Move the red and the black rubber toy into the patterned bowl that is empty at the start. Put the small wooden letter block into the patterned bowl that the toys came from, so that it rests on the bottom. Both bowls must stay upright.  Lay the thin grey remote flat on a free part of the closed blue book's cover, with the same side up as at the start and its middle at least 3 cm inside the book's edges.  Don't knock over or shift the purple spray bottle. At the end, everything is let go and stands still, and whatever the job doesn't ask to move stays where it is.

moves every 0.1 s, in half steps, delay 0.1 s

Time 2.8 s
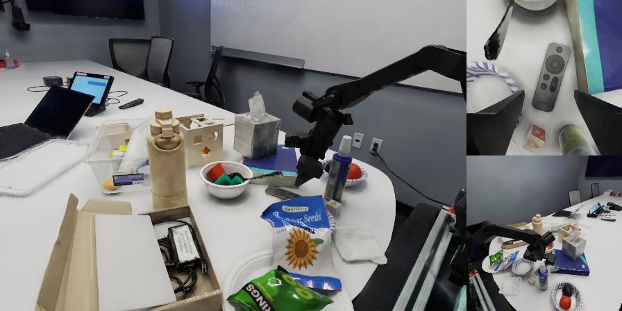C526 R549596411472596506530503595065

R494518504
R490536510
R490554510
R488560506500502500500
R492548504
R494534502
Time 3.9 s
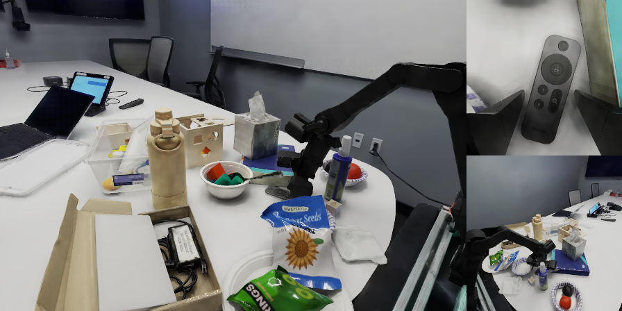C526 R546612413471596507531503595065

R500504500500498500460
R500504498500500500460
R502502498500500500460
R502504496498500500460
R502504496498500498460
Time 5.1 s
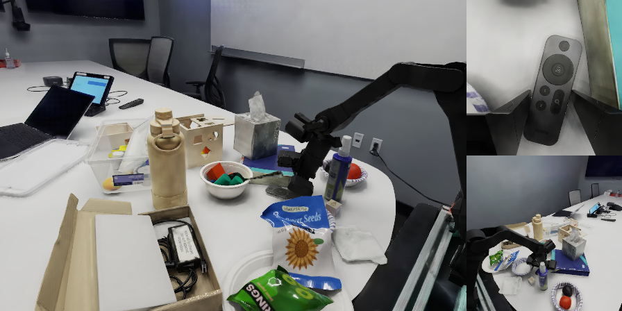C526 R547608412473596505531504595048

R508366500500520500490
R500364510498548498490
R496380520496570494490
R491422548496582494490
R489456572500582496490
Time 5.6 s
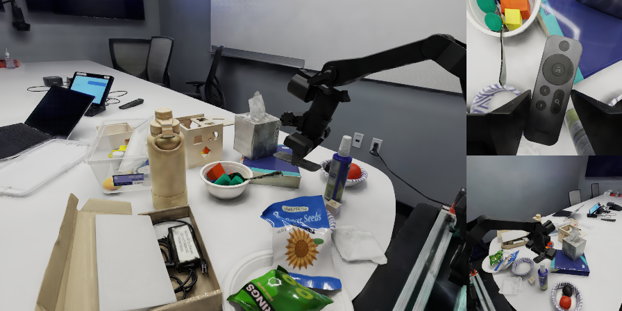C526 R546580417481597514569503572048

R491498584502582498490
R495518586504584500490
R499540582506580502490
R503548580508576502490
R503550568508558500490
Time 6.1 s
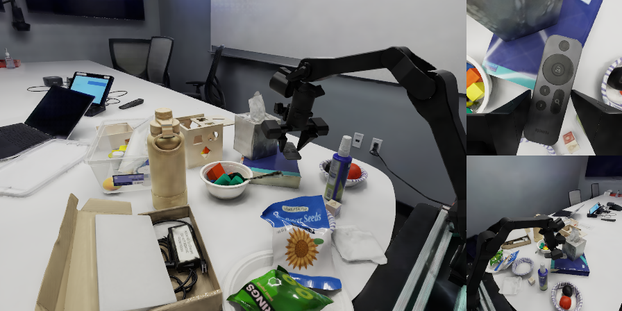C526 R545588438498597525599499511048

R501544560508544502490
R501522532504522502490
R498502512502506500490
R498492502
R498496500
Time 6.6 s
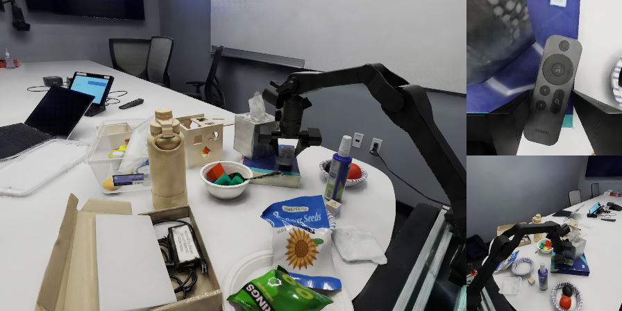C526 R546594445504596527600498491048

hold
R498494500
R500494502
R498496502
hold
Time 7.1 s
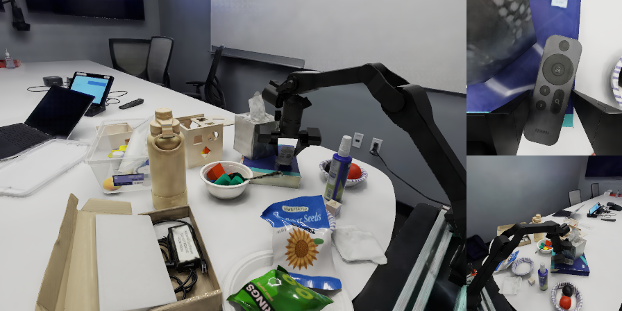C526 R546594445504596528600499491048

hold
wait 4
R498520492500502502490
R496538488502506502490
R498540490
R498528498
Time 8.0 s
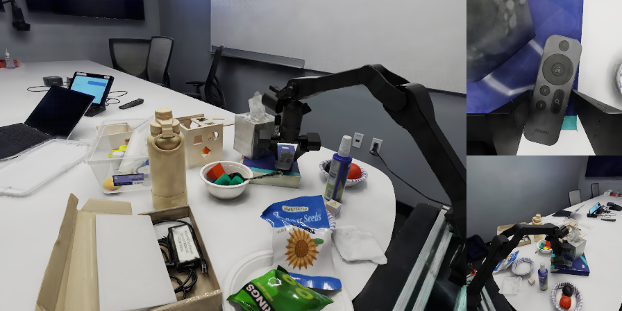C526 R545599443504596528599499489047

R500514500500500500520
R502506502500500500520
R500502500500500500519
hold
hold
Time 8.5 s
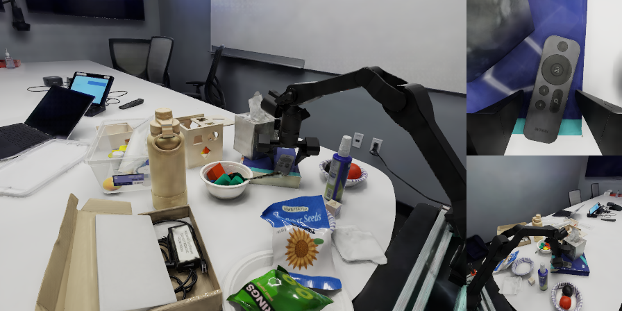C526 R545601444504596528599499489067

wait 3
R514478502
R528454504
R566434517498518508500
R599428530496536518500
R611436530495556532516
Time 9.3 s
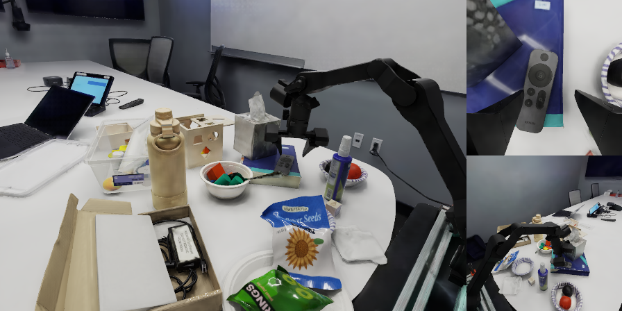C526 R557590447502596527597504478067

R606442526493568540516
R602458508493572544506
R604472494493572544500
R597502466491568544500
R593526446491564542500
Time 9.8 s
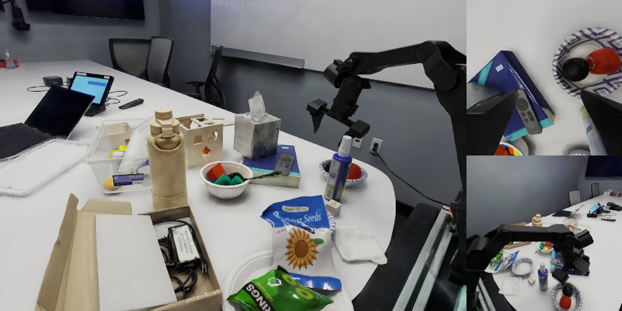C526 R584580448484595525559530425083

R567544453493546530500
R546548471494530520500
R518530488498514510500
R504508496500506504500
hold
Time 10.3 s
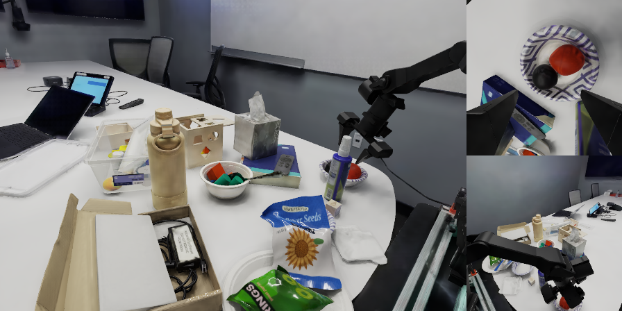C526 R594588441475593527534534412083

hold
hold
hold
R492520510498514498500
R484540520498530496500
R480562524496526496500
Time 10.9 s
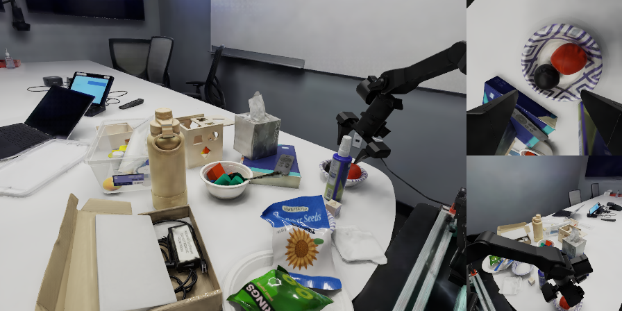C526 R593591443479594528526533409083

R482570524498514498500
R486558518
R488544512
R492528508
R494524504
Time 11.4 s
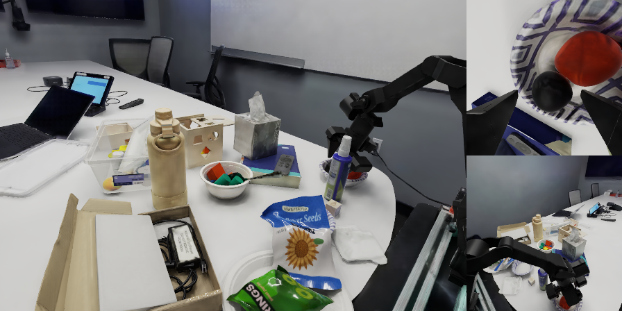C526 R589604447482594529521532408083

R498516502498500500460
R500508500498500500460
R498502500500500500460
R500502500500500500460
R500502498500500500460
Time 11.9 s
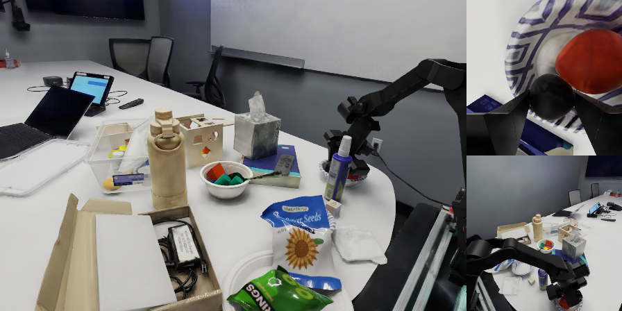C526 R589606448482594529521532408049

R500500498500500500460
R502476492500500500460
R506450488
R502408482500490500490
R498382478500480498490
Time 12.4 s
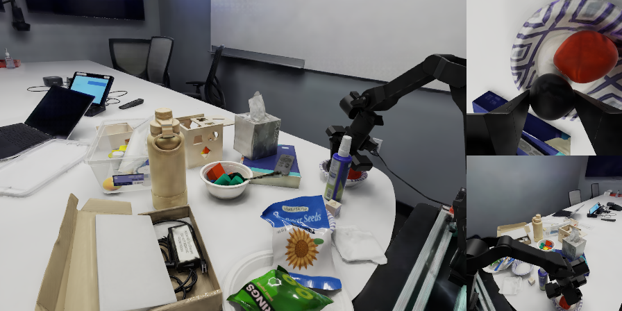C526 R590597446482594528522532408049

R488366474502470496490
R479364470502464496490
R471368464502458496490
R465372459502456496490
R451386443502452498490
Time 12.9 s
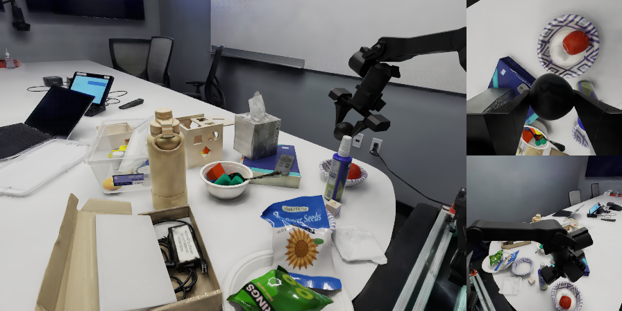C526 R584564438476595522551532420049

R443396431500450498490
R426438411498446500490
R418470399500446502490
R416522399498446502490
R422554403496446502490
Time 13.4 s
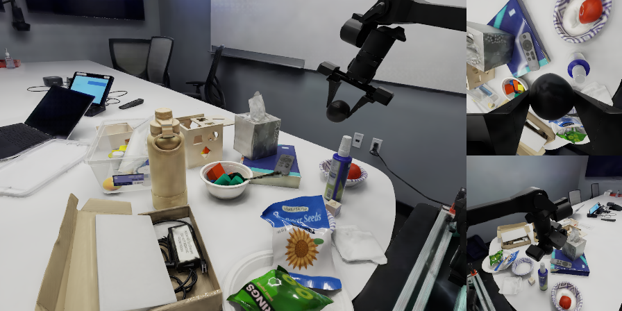C526 R566550416468594509581532451049

R433582415496448502490
R439596423498450502490
R445606433500456502490
R449612437500458502490
R455610443498464502490
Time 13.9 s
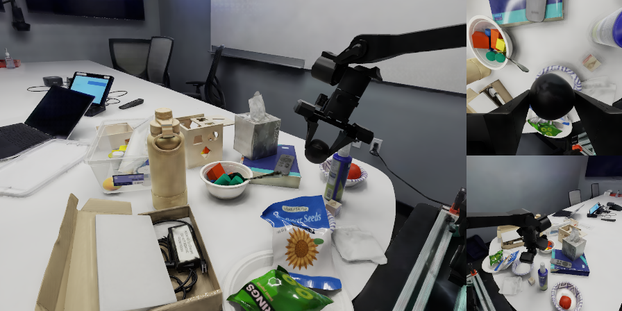C526 R550575396466594492594533487049

R459606451498468502490
R467586461498480502490
R475568468498486500490
R488532484
R496510496
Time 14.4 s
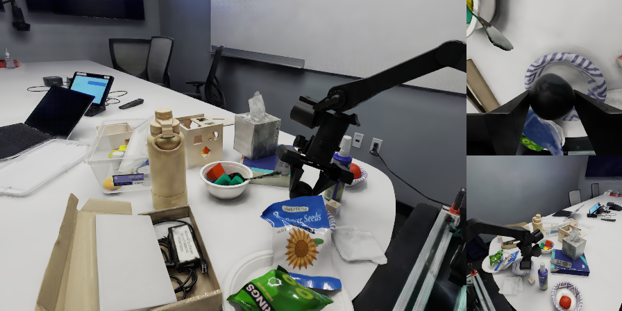C526 R543594387468593485594533504049

hold
hold
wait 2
R498516500
R498538500502502502490
R500548498
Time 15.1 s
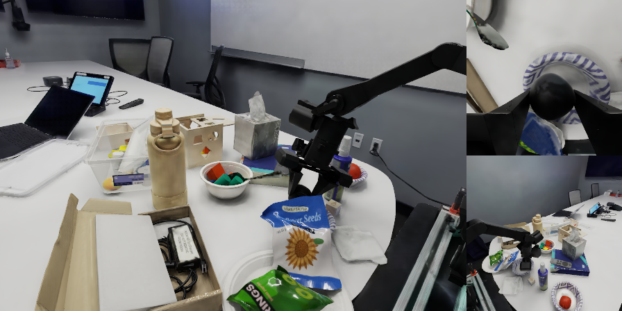C526 R543597387467593485594534504049

R500546498
R500534500
R500526500
R500514500500500500518
R502508498500500498518
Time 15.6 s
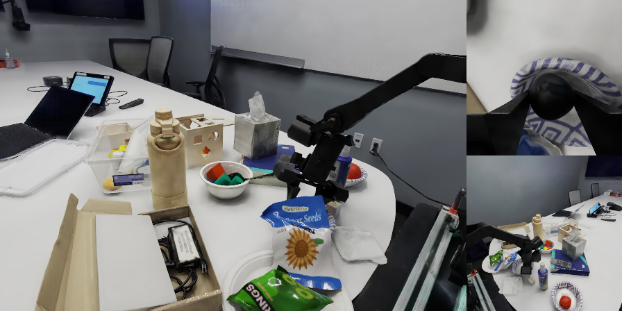C526 R543605387466593486594535503049

R502502500500500500517
R500500500
hold
hold
hold
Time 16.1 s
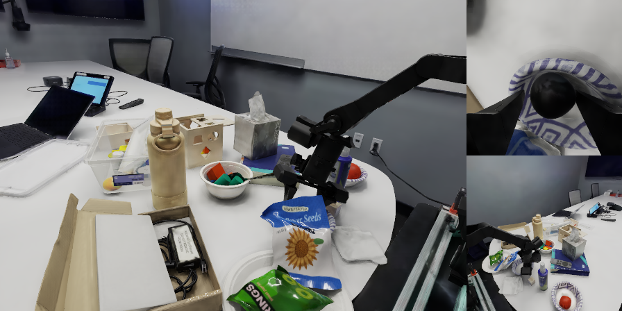C526 R543605387466593486594534503065

R508476500
R516452502
R532416503506492500500
R548396503510486500500
R566388503514476500507
R578390505514470498507
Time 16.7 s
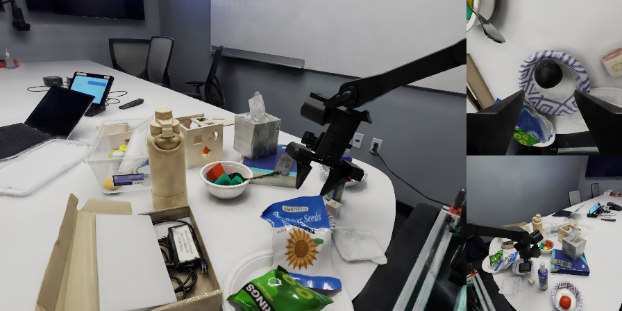C526 R553585388467594488593534512069

R590402510518462498500
R596408518522460498500
R607430536524458496500
R609444550524456496500
R607474572522454494500
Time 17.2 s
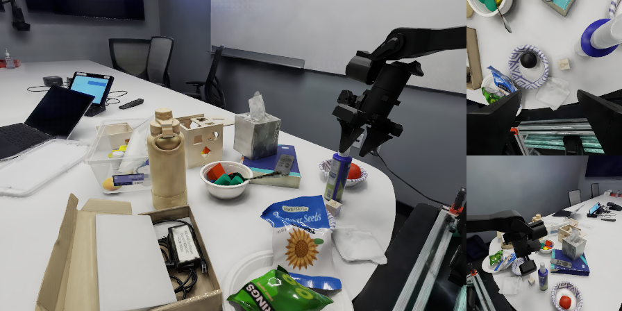C526 R577564395472596494582527549073

R601494584520452492500
R588520598516452494500
R576532605514454494500
R560550609512458494500
R550556611510460494500
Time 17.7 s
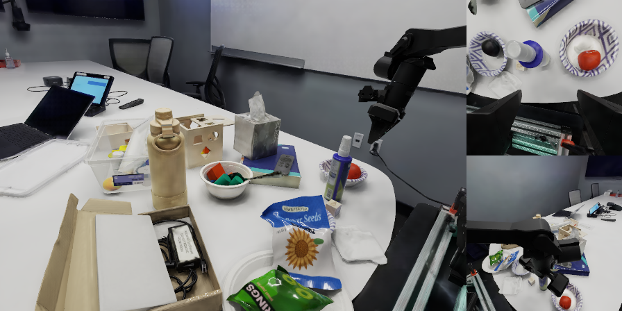C526 R598569419477597497557516581073

R538566603506466496500
R534568595504472496500
R523562570502480498500
R517556548502486498500
R506530522502494500500
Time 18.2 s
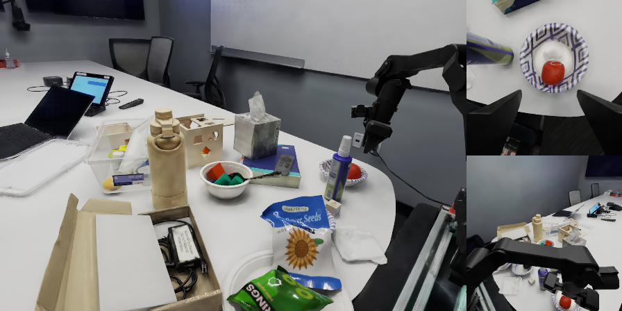C526 R606586439480598495538512592073

R502510508
hold
hold
hold
hold
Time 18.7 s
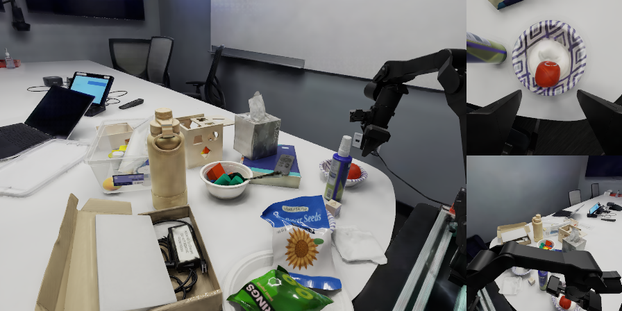C526 R606587440480598496537512592073

R492522504498500504500
R484546506496498508500
R480568502494498506500
R482576498
R486562496
R490548496
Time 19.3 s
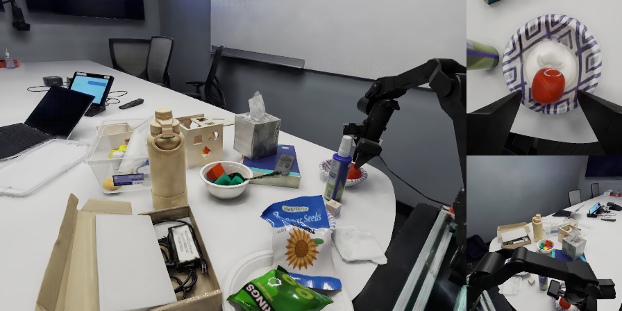C526 R602602441476597494536515592073

R494534498
R496528498
R498516500498500500460
R500506500498500500460
R500500500500502500460
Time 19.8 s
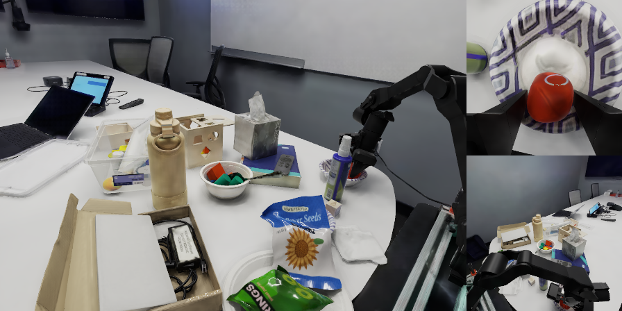C526 R601607440476597493536516592050

R500500500500500500460
R500502498500500500460
R500500500500500500460
R508476490
R514454482
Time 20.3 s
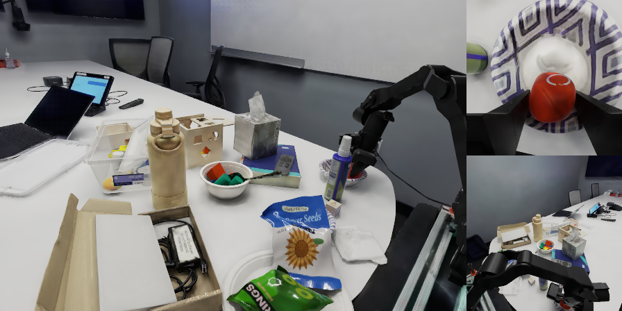C526 R601606440476597493536515592050

R519434446512498502490
R523426416520496502490
R512434392530492501490
R500444382534490503490
R466464381534488507490
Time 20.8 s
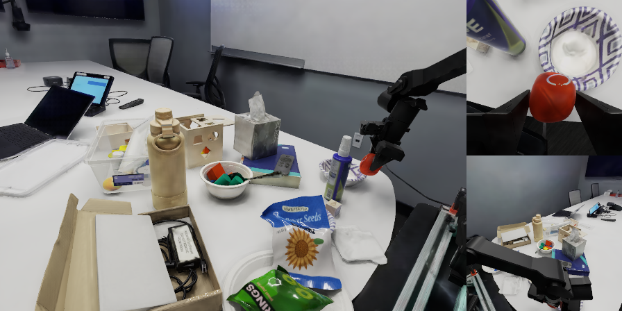C526 R605589418475596509532499595050

R440472387534486509490
R412490400530486515490
R398496410528486522490
R389504418518484528490
R387506424513482532490
